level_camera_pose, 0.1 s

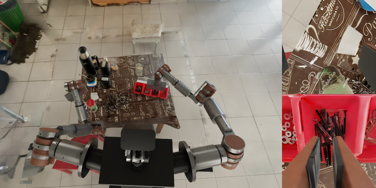R 137 1252 685, 2 99 16, 98 1 -20, 11. L -441 1202 600, -2 96 27, 80 -14 59, 72. Camera 1332, 1 89 46, 100 -2 0
R534813421502599516598501480011 L390801400498596527580486559072

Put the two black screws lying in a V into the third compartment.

R534814422502599516598501480000 L390801400498596527580485559072
